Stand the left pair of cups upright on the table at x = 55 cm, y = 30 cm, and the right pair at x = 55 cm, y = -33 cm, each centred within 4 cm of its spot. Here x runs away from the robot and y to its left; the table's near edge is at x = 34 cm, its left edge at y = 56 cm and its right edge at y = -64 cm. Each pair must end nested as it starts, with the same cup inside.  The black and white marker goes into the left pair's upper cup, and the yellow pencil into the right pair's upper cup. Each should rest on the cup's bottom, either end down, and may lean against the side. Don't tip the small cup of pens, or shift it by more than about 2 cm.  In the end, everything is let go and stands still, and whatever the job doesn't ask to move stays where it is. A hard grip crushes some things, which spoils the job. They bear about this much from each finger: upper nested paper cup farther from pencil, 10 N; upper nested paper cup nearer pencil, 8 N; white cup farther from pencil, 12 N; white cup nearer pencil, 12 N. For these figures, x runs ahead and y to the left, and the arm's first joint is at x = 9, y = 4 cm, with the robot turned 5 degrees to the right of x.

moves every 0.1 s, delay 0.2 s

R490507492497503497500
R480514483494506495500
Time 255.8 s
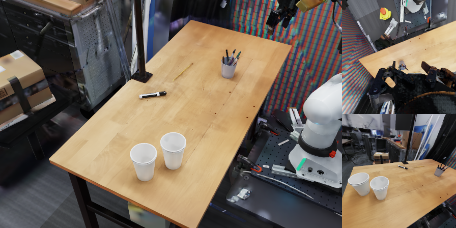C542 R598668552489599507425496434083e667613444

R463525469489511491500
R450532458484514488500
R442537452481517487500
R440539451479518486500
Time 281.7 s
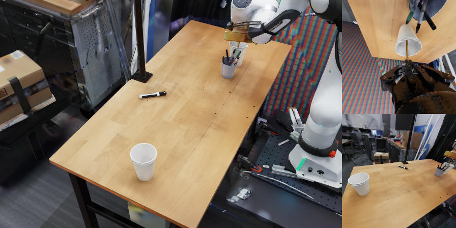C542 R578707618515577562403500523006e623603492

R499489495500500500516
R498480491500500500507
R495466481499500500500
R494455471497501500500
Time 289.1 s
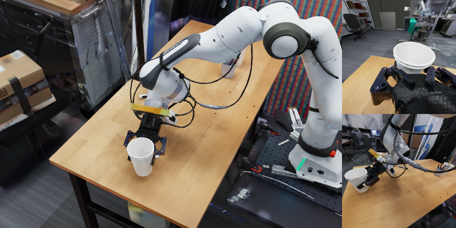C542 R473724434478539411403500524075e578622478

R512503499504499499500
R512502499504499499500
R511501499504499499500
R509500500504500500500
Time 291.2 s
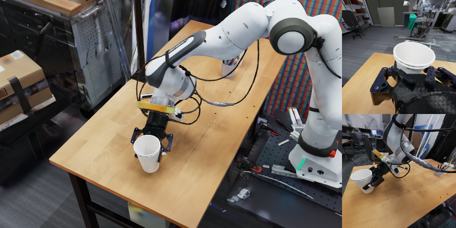C542 R479726440477544413404503527075e582618479

R541493554499515504500
R537494545499513504500
R526500528499510504500
R516507514499507504500
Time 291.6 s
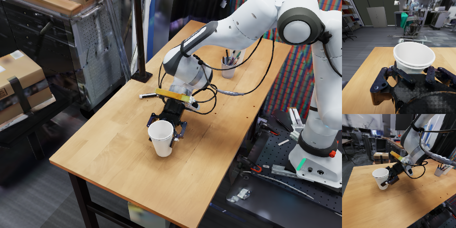C542 R489728460465544418409503541075e589613483

R507513503499504504500
R503518498500502504500
R502520499500502504500
R503522500500501504500
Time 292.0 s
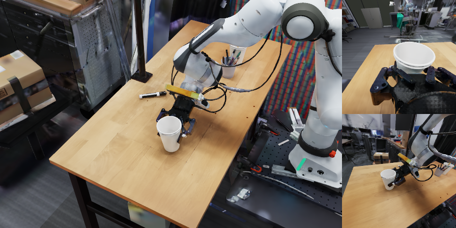C542 R495730465460544420411503546075e593611485

R504519500500501504508
R505516501500501504508
R503510502500502504506
R501504502500502504500
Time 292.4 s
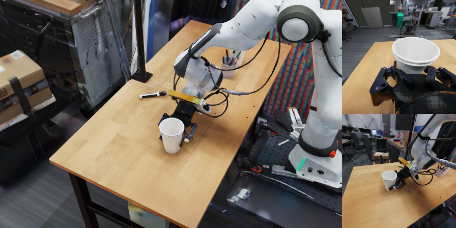C542 R497736465460544420411503546080e590613485

R499501502500502504500
R498499501500502504500
R497499501500502504500
R498499501500502503500
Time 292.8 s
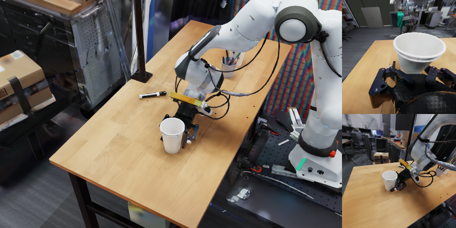C542 R498738465460544420411503546083e589614486

hold
hold
hold
hold
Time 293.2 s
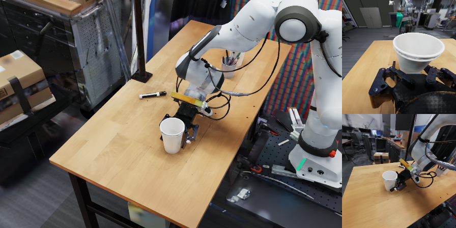C542 R497738466457543420412501548083e589614486

hold
hold
hold
hold
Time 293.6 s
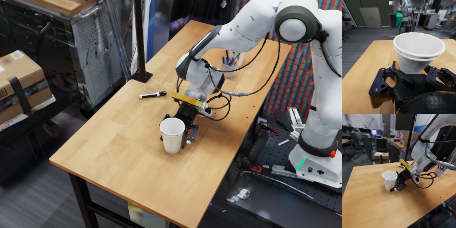C542 R497738466457542420412501548083e589614486

hold
R502498507
R505497514
R512494528
R519492539
R523488552502504499500
R523484560503508498500
R517481567504516496500
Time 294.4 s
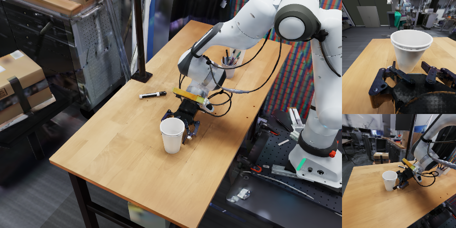C542 R499738474455544422414500550083e591613488

R510480572506521493500
R501481575507525491460
R492480575506527490460
R485481574505528490461
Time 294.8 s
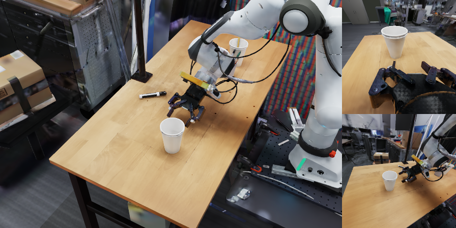C542 R502734496443550434423498564082e597610490

R481483575504529490471
R478484577503529489480
R475486579503528489490
R476487575502527490500
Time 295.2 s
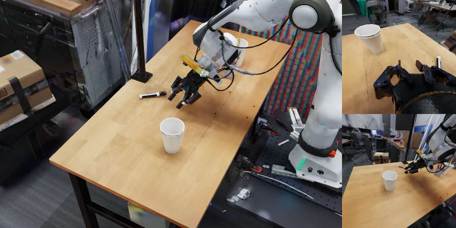C542 R498729520433560457445498583048e603607490

R477490570501525490500
R481496555500519491500
R485501543500514492500
R488506526499508494500
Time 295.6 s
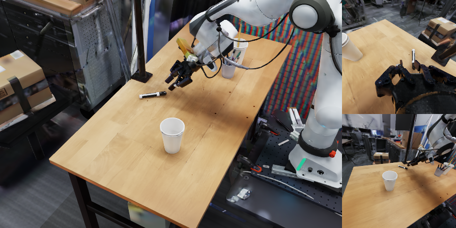C542 R493724539429566477467498595042e603607490

R491508515499504495500
R493508508499501496500
R494507505500500497500
R494506504500500497500
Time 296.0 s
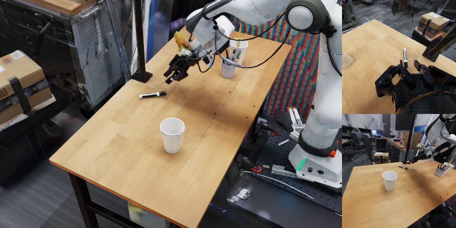C542 R491723548429569485479499598042e601609491

R494506504
R495505503
R496504503
R498503502
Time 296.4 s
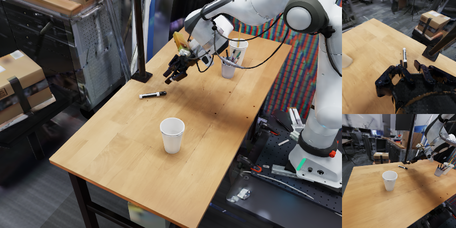C542 R490723549430570486479500598042e600609491

hold
hold
R501498499
R501498499
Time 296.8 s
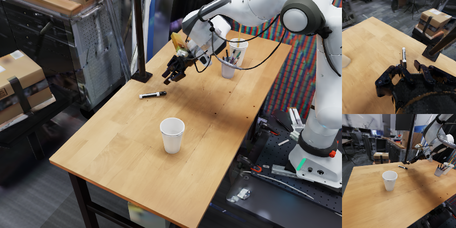C542 R489725550431571486479500598042e598610491

R501498498
R501498498
R501498498
R501498498
R501498498
R501498498
R498510497
R494521496
R490537495
R486550495500499501500
R486549499
R487542503
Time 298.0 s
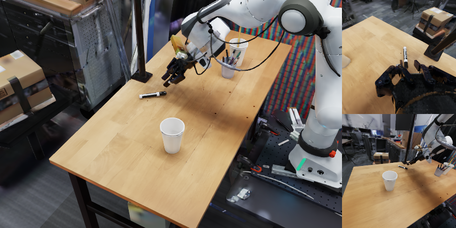C542 R488729548431571485479501598042e596611492

R489530507
R491520508
R493514508502500502500
R494512507502500503500
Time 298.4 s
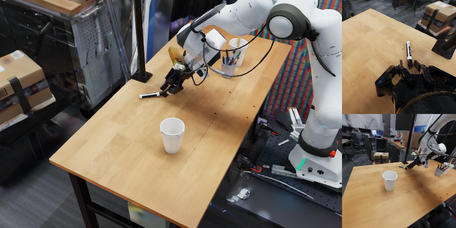C542 R487740546433572484478502598042e589616494

R494510506501500503500
R495509506
R495508506501500502460
R495506505501500502460
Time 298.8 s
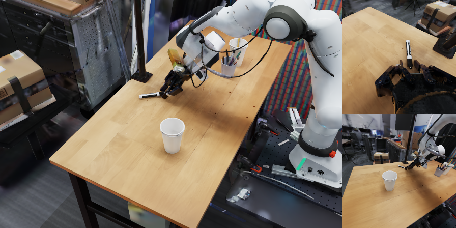C542 R486742547433572484479502598042e587617494

R494505505501499503461
R495505504501499503470
R495501504501499502479
R496497504501500502481
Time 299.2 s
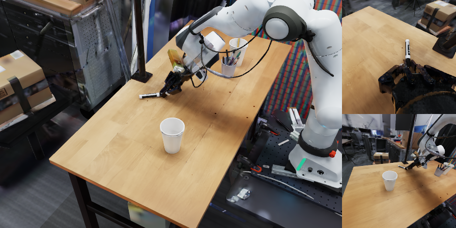C542 R486743547432572484479502598020e587618495

R497484503501500501481
R498471501500500501481
R499459500
R502450499
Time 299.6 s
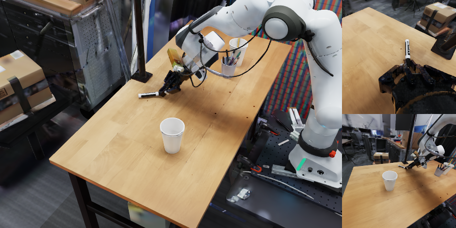C542 R485742548431571485478500598019e587617495

R504460498
R507473497
R510488495
R511498495
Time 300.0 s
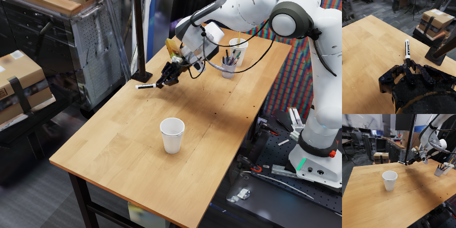C542 R482730549430570485478499598019e591614493

R511501495
R510500495
R507498496
R505496497
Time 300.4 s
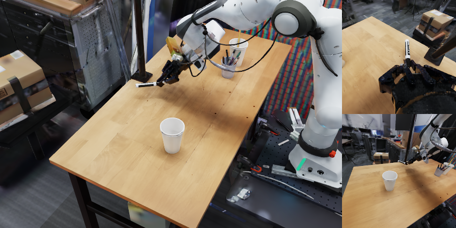C542 R484729549431570485478500598019e593613493

R502496497
R501497498
hold
hold
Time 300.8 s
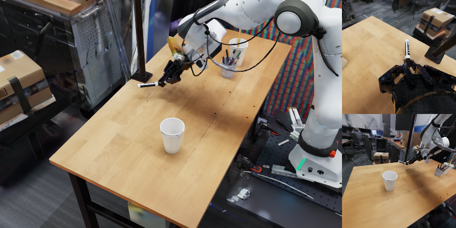C542 R485728548431571484478501598019e594612492

R499502501
R499502501
R499502502
R499502502
R499502501
R498502501
R498502501
R498502501
R501491492502496494490
R504480482503492489490
R506463468506488482490
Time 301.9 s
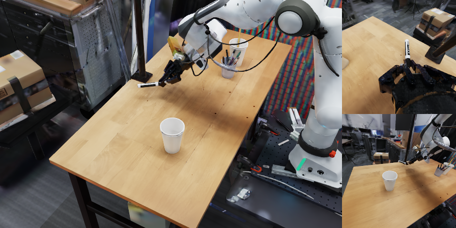C542 R486728548432571484478501598019e595612492

R504461470505490486490
R506450462506489484490
R509463471503492488490
R516459461505488483490
